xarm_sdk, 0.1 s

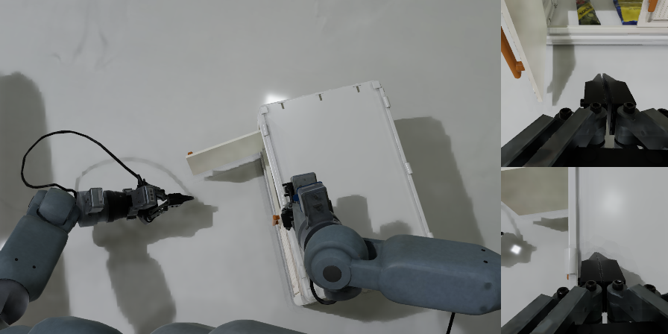R 358 12 283, 44 24 -86, 48 -88 0, 0. L 335 235 92, 38 -83 -40, -91 -42 1, 2. Camera 109 40 1463, 23 6 -97, 24 -97 0
right.set_servo_cartesian([357.5, 11.7, 282.7, -179.9, -30.3, 28.9])
right.set_gripper_position(0)
left.set_servo_cartesian([335.1, 235.2, 91.7, 178.2, -66.4, -63.5])
left.set_gripper_position(20)

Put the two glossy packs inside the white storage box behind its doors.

right.set_servo_cartesian([346.8, 4.0, 268.8, -180.3, -27.8, 29.1])
left.set_servo_cartesian([376.7, 284.6, 90.3, 179.9, -65.9, -64.0])
left.set_gripper_position(28)
